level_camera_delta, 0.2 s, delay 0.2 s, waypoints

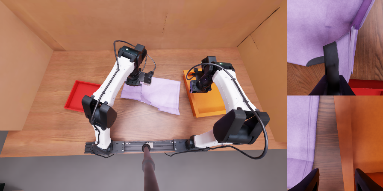R 310 651 258, -1 100 -1, 100 1 3, 39. L -52 611 293, 0 100 -1, -15 -1 -99, 11. Camera 796, 0 94 33, 100 0 0

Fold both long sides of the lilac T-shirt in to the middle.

R498502506499494499501 L500540540499502500489
